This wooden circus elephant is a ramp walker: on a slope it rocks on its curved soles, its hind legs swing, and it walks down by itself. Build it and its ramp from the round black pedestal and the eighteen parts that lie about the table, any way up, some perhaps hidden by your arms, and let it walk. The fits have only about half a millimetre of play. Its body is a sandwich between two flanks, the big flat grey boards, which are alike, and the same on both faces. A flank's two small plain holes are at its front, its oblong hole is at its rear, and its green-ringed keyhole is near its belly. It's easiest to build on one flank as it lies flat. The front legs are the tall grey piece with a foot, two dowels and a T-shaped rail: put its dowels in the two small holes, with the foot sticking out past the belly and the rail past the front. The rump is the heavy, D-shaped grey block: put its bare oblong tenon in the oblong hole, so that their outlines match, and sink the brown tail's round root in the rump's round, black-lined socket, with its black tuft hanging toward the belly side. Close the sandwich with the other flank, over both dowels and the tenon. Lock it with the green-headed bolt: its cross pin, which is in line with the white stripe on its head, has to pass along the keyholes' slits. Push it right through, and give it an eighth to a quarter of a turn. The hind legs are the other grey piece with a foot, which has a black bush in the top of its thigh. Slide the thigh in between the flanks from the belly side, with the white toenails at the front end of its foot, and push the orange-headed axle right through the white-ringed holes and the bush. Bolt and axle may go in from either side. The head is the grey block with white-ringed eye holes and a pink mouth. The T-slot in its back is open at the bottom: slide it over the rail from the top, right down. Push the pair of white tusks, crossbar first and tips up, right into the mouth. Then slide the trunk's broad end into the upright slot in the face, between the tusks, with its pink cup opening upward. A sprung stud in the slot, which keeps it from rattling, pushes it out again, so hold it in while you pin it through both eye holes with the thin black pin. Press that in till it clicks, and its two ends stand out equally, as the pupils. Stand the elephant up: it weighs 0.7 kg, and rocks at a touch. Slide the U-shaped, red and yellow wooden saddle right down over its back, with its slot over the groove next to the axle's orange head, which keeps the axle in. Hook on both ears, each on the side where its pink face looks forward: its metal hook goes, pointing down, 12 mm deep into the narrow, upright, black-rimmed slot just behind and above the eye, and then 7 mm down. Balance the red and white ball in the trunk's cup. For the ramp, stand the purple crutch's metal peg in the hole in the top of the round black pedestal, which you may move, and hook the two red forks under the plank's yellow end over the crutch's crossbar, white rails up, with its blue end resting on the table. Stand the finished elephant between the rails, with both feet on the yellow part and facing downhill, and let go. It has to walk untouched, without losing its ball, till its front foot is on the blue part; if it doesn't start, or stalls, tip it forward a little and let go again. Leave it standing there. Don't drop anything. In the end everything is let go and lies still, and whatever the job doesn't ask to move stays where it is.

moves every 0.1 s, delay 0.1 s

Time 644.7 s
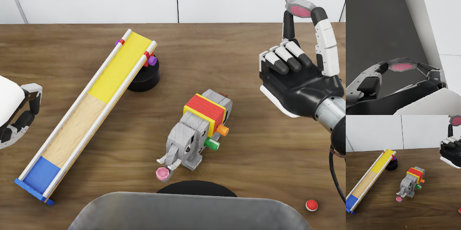C558 R536632371492433574458569559056e577686295 L433651347525587543545450574000e382670272

R484527489490493502490
R482529487488492503490
R482528487488492502490e509500492
R483527485489492502490
R482528483489491502490
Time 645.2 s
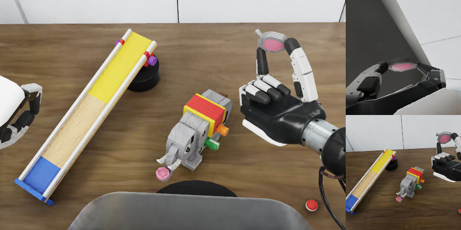C558 R528644366484446583449576540056e581686291 L433651347525587543545450574000e382670272

R482528483489491502490
R483527482489492502490
R483528481489492502490
R482528479489491502490
R483529478489491502490e508502487
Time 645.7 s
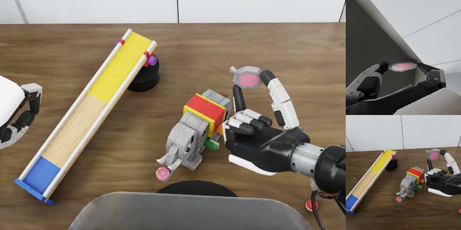C558 R519657358474461588441579517056e582688286 L433651347525587543545450574000e382670272

R483529478490491502490
R485529478490492501490
R490520485493494501490e508499492
R491522486494495501490e510499490
R492527486494495500490
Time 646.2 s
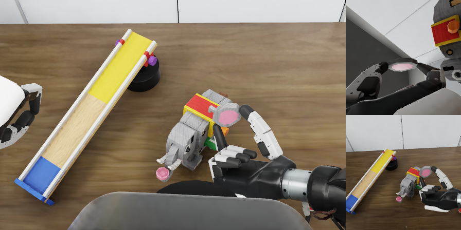C558 R512668349464471589438578499056e584690281 L433651347525587543545450574000e382670272

R490531485493494501490
R492527487494495501490
R496523493497498501490
R498519497e506500491
R499517499e506499494
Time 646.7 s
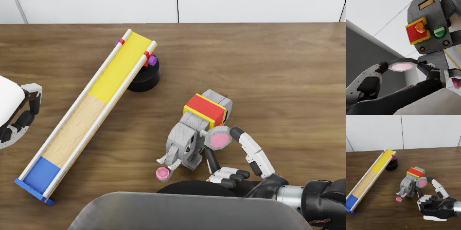C558 R508679345458476588437577491056e586691275 L433651347525587543545450574000e382670272

R500515499
R499512499
R500510500
R500509500
R499507500
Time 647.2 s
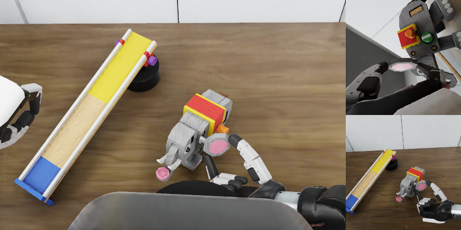C558 R508684345458477588437577490056e587691273 L433651347525587543545450574000e382670272

R497504501
R496501502
R497500502
R498500501
hold
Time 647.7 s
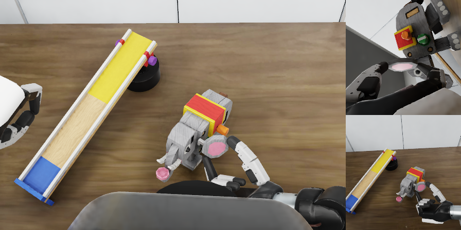C558 R507685345458478588437577490056e586691273 L433651347525587543545450574000e382670272

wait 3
R498500499499501500490
R497500496498502500490
R497500495
R495499498
R495501502
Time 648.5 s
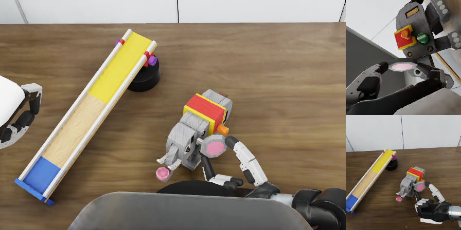C558 R506685345460478589437577490056e585692273 L433651347525587543545450574000e382670272

R496502502
R499501501
hold
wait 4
R498500501
R497498502
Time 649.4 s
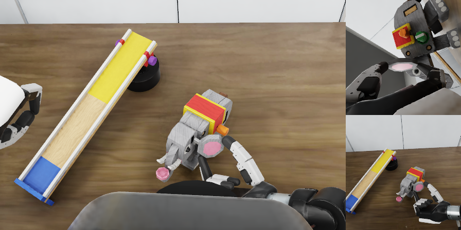C558 R505685345460479589437577490056e583692274 L433651347525587543545450574000e382670272

R496499503
R495501503499500500490
R496502502
R498501501
hold
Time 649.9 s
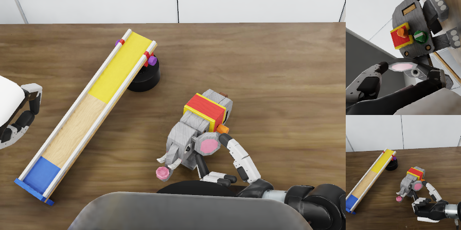C558 R504685346460479589437577489056e582693275 L433651347525587543545450574000e382670272

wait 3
R499500501498501501490
R498500502495501503490
R497499502498500502490
R497499503503500499490
R498499503505500498490
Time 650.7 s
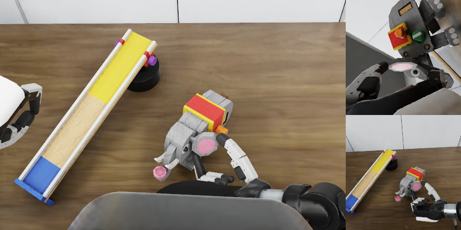C558 R503685347460481590436576487056e581693276 L433651347525587543545450574000e382670272

R497500502504500498490
R497500502500500500490
R497500502496500502490
R499500502497500502490
hold
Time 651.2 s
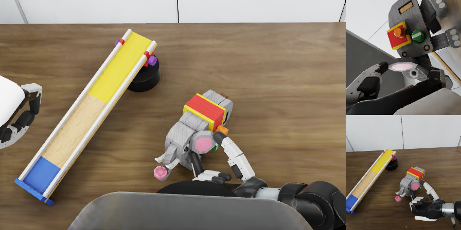C558 R501686348460481589437576488056e580693277 L433651347525587543545450574000e382670272

hold
hold
hold
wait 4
R499504499500502500490
R498508499500503501490
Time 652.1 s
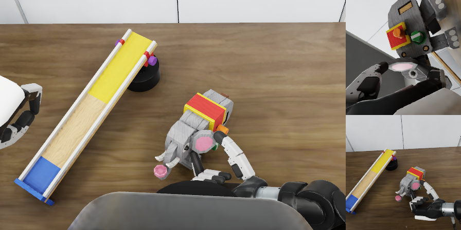C558 R502686348460480590436576489055e580693277 L433651347525587543545450574000e382670272

R497510499506499497490
R498513498511495493490
R499512497509499493490
R501510497506505494490
R499508496504508495490
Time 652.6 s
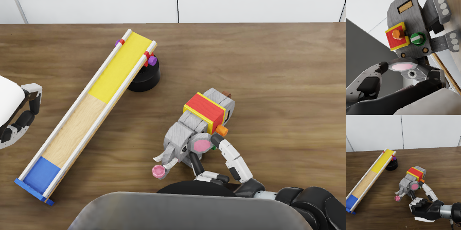C558 R501688348458472586442581499055e580694275 L433651347525587543545450574000e382670272

R497507496503508496490
R499508497504499497490e496504492
R500508499505490496490e511495500
R504507501503497497490
R505504503501508498490
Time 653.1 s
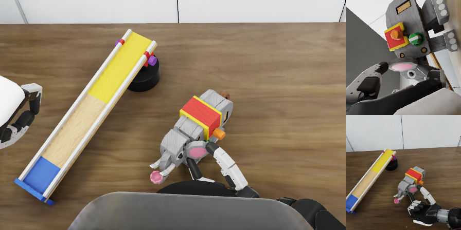C558 R500690347455466583447585506055e578696272 L433651347525587543545450574000e382670272

R502501501496507501490
R500500499492501504490e492504497
R503497501491499505490e498500502
R505496503492499505490
R503498502496500502490
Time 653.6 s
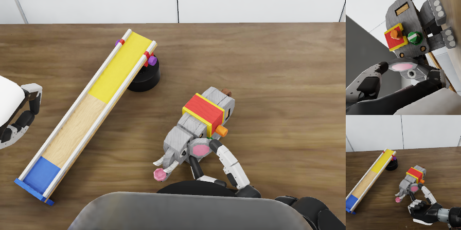C558 R500690347460472587443582500055e576697271 L433651347525587543545450574000e382670272

R502499502
R502501501
hold
hold
R501501500499500500529
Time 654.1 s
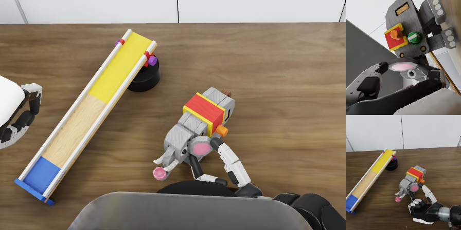C558 R501689347461473588441581498055e576696272 L433651347525587543545450574000e382670272

R501501501499500500529
R501500501500500500515
R500499500500500500505
hold
hold
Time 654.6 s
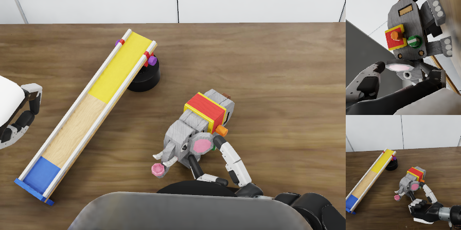C558 R501690348461474588442581498069e577696272 L433651347525587543545450574000e382670272

hold
R502501495
R504503491
R505504489
R504504489
R503502491
R503502492
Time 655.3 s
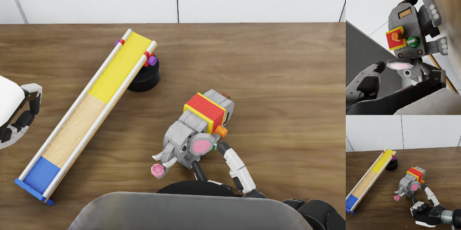C558 R503691344461475589442581498069e578696269 L433651347525587543545450574000e382670272

R503502492
R503502492
R501501494
R500501497
hold
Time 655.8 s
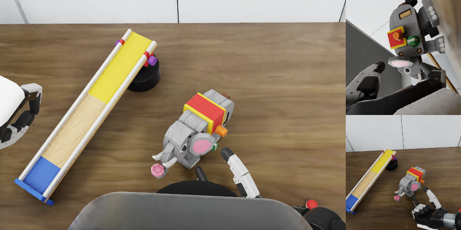C558 R504691342461475589442581498069e579697266 L433651347525587543545450574000e382670272

hold
hold
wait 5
R511494508504505500507
R523488516508510499507
R525488516507510499505
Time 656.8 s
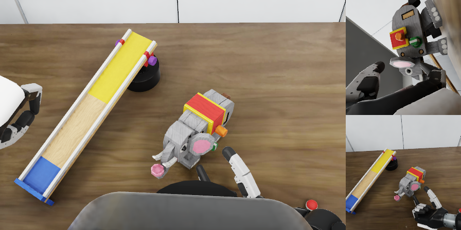C558 R506690343464471589442582503071e580697265 L433651347525587543545450574000e382670272

R529489516508511498500
R533489517510512498500e499503486
R529492514508511498500e496504485
R530493512508510498500
R532492511510510497500
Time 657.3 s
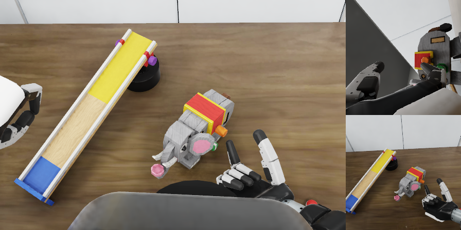C558 R520684350479457588449581527072e581697259 L433651347525587543545450574000e382670272

R529493510508509496500e497503486
R532494508508509495500e497503485
R534492506510510494500
R529494505508508495500
R529494503508507494500
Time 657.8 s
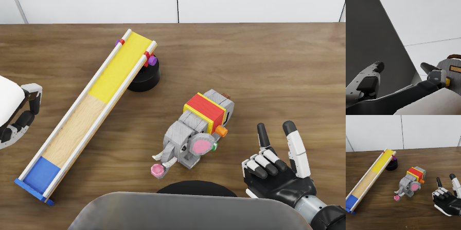C558 R535680353487445582462579547072e581697254 L433651347525587543545450574000e382670272

R533491502511508491500
R526494502508507493500
R525494500508506492500
R529490498511506489500
R532490496512506486500
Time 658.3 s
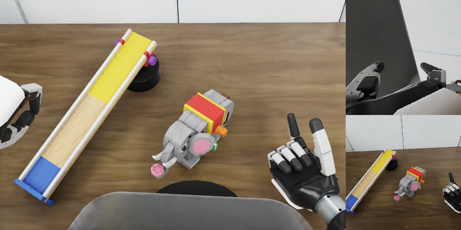C558 R546674353485432572480574565072e586694249 L433651347525587543545450574000e382670272

R532491496511506485500
R527491495511504484500
R525491494511503484500
R522493494510503483500e512491489
R520494494509503483500e511491490
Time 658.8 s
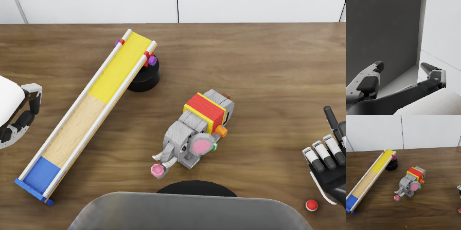C558 R558669350468426559504561579072e593689244 L433651347525587543545450574000e382670272

R518494495508502483500
R516494495508502482500
R514495496508501482500
R513496496508501482500
R512497497507501482500
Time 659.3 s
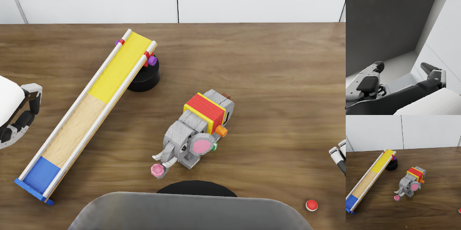C558 R563667347446432549522545586072e599684241 L433651347525587543545450574000e382670272

R511497498507501482500
R510498499507501481500
R509498500507501481500
R508498501507500482500
R508498502507500482500
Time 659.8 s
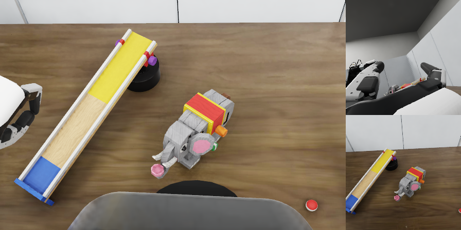C558 R565668345426448543534527590072e605679240 L433651347525587543545450574000e382670272

R507499503507500481500
R506498504507501481500
R506499505507501482500e505495506
R506499506507500482500e505496506
R505499505504500490500
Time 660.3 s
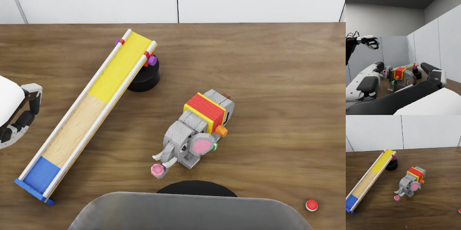C558 R567669346413470539538507592072e608676241 L433651347525587543545450574000e382670272

R504496504502501497500
R502497502
R501497502
R501497502
R501497502
R501497501
hold
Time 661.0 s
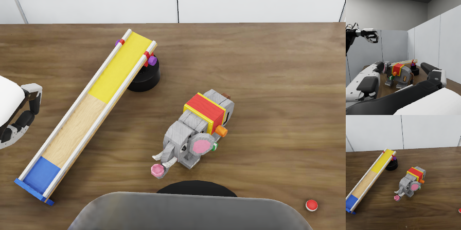C558 R568669347411474538539503592072e609675242 L433651347525587543545450574000e382670272

hold
hold
R502502503502500492500
R503504506505500484500
R504504508505500481500
R504504509505500482500
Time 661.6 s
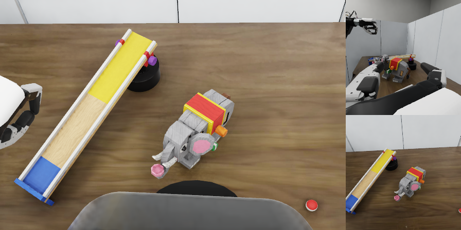C558 R569670348409486538539493592072e610674244 L433651347525587543545450574000e382670272

R503505510505500481500
R504507512505501481500
R504506513504501481500
R505507514503501481500
R506508515503501481500
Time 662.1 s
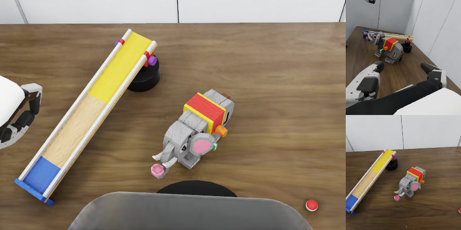C558 R571673354410518539534472590072e613670250 L433651347525587543545450574000e382670272

R507508516503501481500
R507509517502502481500
R508509519501502480500
R510509520500503480500
R511509520500503481500
